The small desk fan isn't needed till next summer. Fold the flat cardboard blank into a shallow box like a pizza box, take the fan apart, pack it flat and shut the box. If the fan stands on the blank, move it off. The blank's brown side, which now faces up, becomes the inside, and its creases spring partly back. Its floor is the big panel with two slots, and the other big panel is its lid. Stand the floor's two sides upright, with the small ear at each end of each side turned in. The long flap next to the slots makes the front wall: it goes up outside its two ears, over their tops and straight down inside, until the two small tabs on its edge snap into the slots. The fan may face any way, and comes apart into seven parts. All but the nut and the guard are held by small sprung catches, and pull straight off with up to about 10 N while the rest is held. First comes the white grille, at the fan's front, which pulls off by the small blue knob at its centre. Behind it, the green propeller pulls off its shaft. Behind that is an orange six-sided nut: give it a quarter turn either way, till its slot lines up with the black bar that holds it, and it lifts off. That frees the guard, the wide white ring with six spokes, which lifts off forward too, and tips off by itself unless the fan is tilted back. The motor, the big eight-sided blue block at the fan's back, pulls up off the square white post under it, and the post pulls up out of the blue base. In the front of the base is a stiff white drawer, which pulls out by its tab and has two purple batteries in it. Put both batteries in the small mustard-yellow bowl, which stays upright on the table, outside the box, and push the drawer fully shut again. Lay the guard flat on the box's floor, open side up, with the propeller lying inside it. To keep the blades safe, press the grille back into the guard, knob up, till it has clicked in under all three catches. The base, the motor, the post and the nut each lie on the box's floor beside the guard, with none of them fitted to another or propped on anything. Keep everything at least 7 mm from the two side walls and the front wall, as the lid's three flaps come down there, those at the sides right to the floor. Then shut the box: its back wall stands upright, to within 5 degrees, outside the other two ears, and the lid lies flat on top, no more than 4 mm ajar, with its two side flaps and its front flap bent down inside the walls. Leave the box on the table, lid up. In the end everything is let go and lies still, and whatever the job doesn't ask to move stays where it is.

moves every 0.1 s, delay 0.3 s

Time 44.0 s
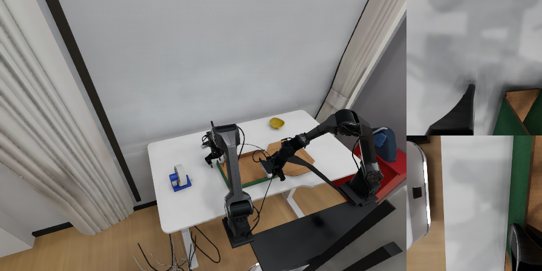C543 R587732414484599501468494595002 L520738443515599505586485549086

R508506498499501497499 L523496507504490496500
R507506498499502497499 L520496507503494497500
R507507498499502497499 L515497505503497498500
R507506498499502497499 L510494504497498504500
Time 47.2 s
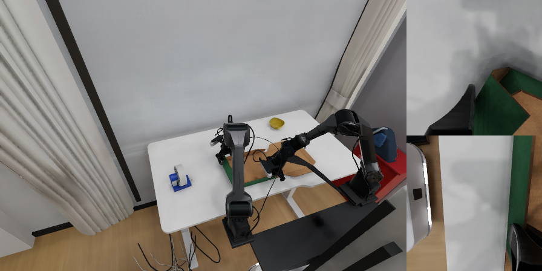C543 R587732414484599501470494595002 L531733444499600497572503570086

R507506498 L510491508503502518508
R507506498 L507490508503502520500
R507507498 L503488508504501521500
R507506498 L501488508504501521500
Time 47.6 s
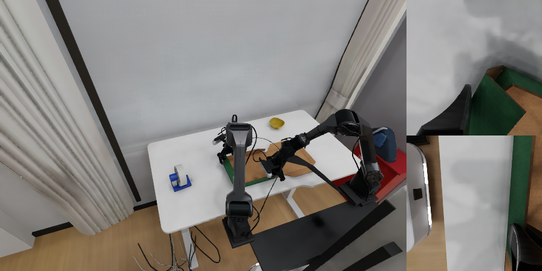C543 R587732414484599501470494595002 L533732445490600498573508568095

R507506498 L507490509504500515500
R507506498 L513493511504499509500
R507506498 L517495512504498505500
R507506498 L521496512504498503500
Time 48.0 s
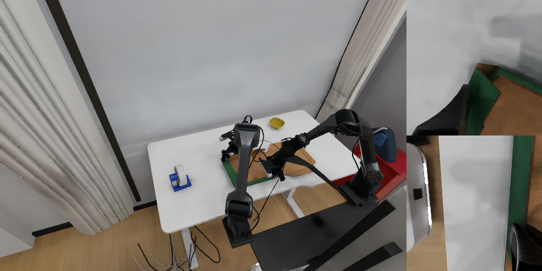C543 R587732414484599501470494595002 L535730447468595501571523566098

R507506498 L517497510504499501500
R507507498 L513500508504497494500
R507506498 L509503506504495487500
R507506498 L508505507504495482493
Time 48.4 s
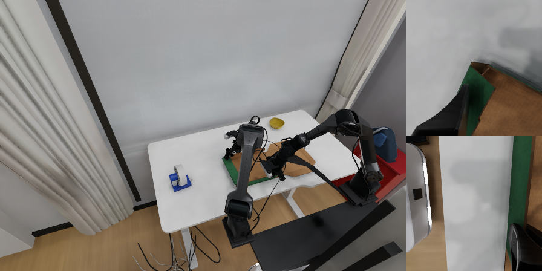C543 R587732414484599501470494595002 L539729449461592501568528568098

R507506498 L509507506505494478493
R507506498 L507507505506496478495
R507506498 L506506505506498478500
R507506498 L503504505505499485500
